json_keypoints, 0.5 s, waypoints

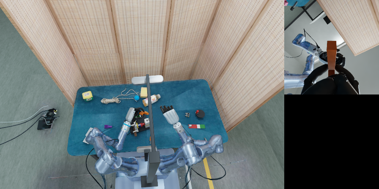R 358 -130 374, 66 64 -40, 10 45 89, 30, tips -32 98 113, -51 120 134, -52 87 95, -55 85 65, -70 83 53. L 365 1 301, -10 -99 11, 81 -2 58, 11, tips 18 102 109, 43 108 134, 38 76 82, 48 74 63, 62 70 51. Camera -181 36 1406, 54 -2 -84, -6 -100 -1
{"right": {"points": [278.9, -206.7, 421.9, 356.0, -141.8, 352.0, 360.8, -119.0, 396.6], "thumb": [-32.0, 97.9, 113.1], "index": [-51.4, 120.4, 133.9], "middle": [-52.4, 86.8, 94.9], "ring": [-55.1, 84.6, 64.8], "little": [-70.4, 82.7, 53.1]}, "left": {"points": [376.6, 119.4, 287.7, 377.6, 0.5, 310.4, 352.0, 1.0, 292.2], "thumb": [18.3, 102.1, 109.3], "index": [42.9, 108.4, 134.0], "middle": [38.2, 75.8, 82.4], "ring": [48.3, 74.5, 63.2], "little": [62.4, 70.3, 51.2]}}

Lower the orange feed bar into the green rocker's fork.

{"right": {"points": [328.4, -205.1, 372.8, 359.2, -103.9, 310.9, 379.1, -94.8, 356.1]}, "left": {"points": [376.1, 120.0, 287.3, 372.6, 1.2, 306.6, 356.3, 1.5, 295.0], "thumb": [18.3, 102.1, 109.4], "index": [42.8, 108.3, 134.0], "little": [62.3, 70.3, 51.1]}}
